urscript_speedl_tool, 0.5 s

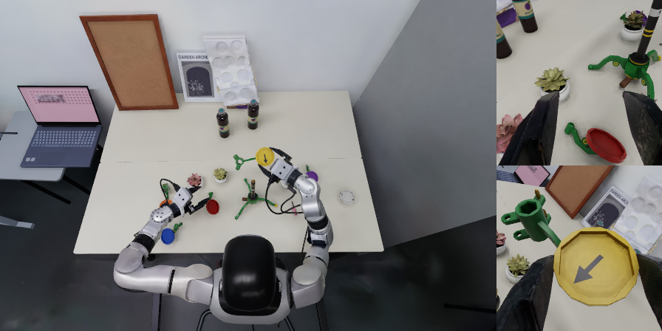R 63 736 391, -71 17 68, 56 -44 70, 61. L -161 877 317, 73 31 61, 63 5 -78, 49. Camera 1030, 0 90 44, 100 -1 0

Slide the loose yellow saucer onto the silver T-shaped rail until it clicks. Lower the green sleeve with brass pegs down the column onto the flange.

speedl(in_tool([-0.014, 0.005, -0.053, 0.40, -0.33, 0.39]), a=5) # right
rq_move(191) # right
speedl(in_tool([0.000, 0.004, 0.002, -0.01, 0.01, 0.00]), a=5) # left
rq_move(101) # left
